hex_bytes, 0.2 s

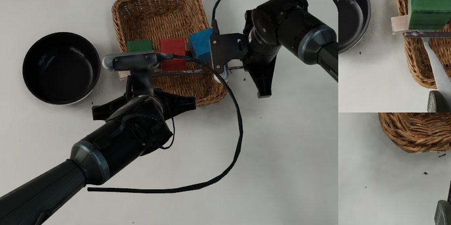R 159 797 384, -1 99 12, -10 -12 99, 4. L -44 737 283, -5 87 48, 99 0 10, 16. Camera 913, 0 94 34, 100 0 0

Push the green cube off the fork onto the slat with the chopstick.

80480E830800800800FFF8067FE7F280B810801FFF
